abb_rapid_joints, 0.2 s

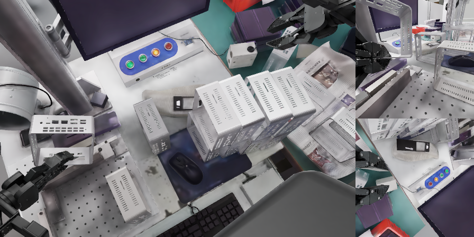R joints 21 -66 -32 -122 -15 45 62, 450 -408 236, 48 33 -81, 80 -54 25, 35. L joints -17 54 -17 -79 -49 -62 -10, 450 224 122, 39 -80 -46, -21 41 -89, 3. Camera 157 50 811, 33 -19 -93, -49 -87 0
T_ROB_R: MoveAbsJ [20.8,-65.6,-32.4,-122.2,-14.8,45.0,62.2], vmax, fine, tool0;
T_ROB_R: g_MoveTo 35.0;
T_ROB_L: MoveAbsJ [-17.3,54.2,-16.9,-79.1,-49.4,-62.0,-10.4], vmax, fine, tool0;
T_ROB_L: g_MoveTo 3.1;

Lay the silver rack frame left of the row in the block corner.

T_ROB_R: MoveAbsJ [20.9,-72.7,-30.6,-119.2,-13.9,38.7,66.5], vmax, fine, tool0;
T_ROB_R: g_MoveTo 33.7;
T_ROB_L: MoveAbsJ [-3.0,59.4,-11.5,-88.2,-36.8,-52.8,-16.9], vmax, fine, tool0;
T_ROB_L: g_MoveTo 0.0;
